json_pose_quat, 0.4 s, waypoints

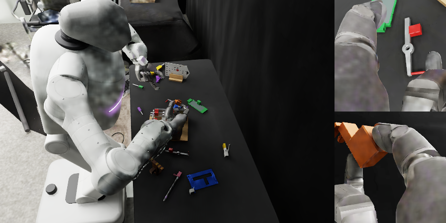R 401 -15 236, 9 100 0, -83 8 55, 22, tips -44 -80 196, -43 -110 197, -24 -78 97, -5 -82 91, 16 -87 80. L 343 242 156, 70 -69 -20, -44 -19 -88, 59, tips -52 61 200, -50 131 200, -25 77 99, -5 79 94, 14 83 85. Camera 259 -829 1058, 8 68 -73, 99 -12 0
{"right": {"position": [0.401, -0.015, 0.236], "rotation": [0.361, -0.306, 0.638, 0.607], "gripper": 0.022, "thumb": [-0.044, -0.080, 0.196], "index": [-0.043, -0.110, 0.197], "middle": [-0.024, -0.078, 0.097], "ring": [-0.005, -0.082, 0.091], "little": [0.016, -0.087, 0.080]}, "left": {"position": [0.343, 0.242, 0.156], "rotation": [0.103, -0.456, 0.628, -0.622], "gripper": 0.059, "thumb": [-0.052, 0.061, 0.200], "index": [-0.050, 0.131, 0.200], "middle": [-0.025, 0.077, 0.099], "ring": [-0.005, 0.079, 0.094], "little": [0.014, 0.083, 0.085]}}

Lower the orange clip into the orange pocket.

{"right": {"position": [0.401, -0.026, 0.228], "rotation": [0.354, -0.235, 0.650, 0.630], "gripper": 0.000}, "left": {"position": [0.339, 0.264, 0.146], "rotation": [0.105, -0.450, 0.681, -0.568], "gripper": 0.062, "thumb": [-0.052, 0.062, 0.200]}}
